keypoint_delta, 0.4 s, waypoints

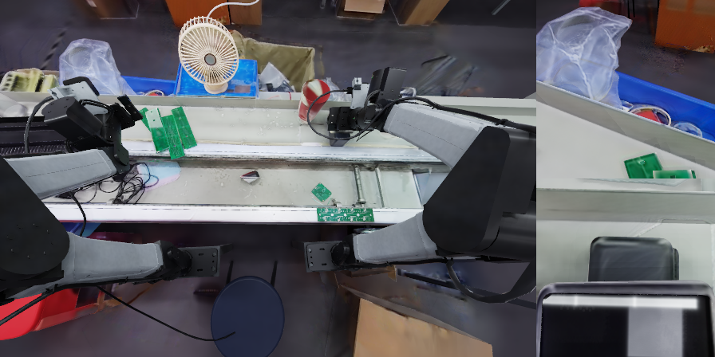R 270 487 375, -2 82 58, 100 0 3, 97. L -439 412 353, -42 26 87, 90 0 44, 98. Camera 559, 3 95 32, 100 -3 0

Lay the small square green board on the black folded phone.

R499432484517510483471505498 L500500500504500502496500498
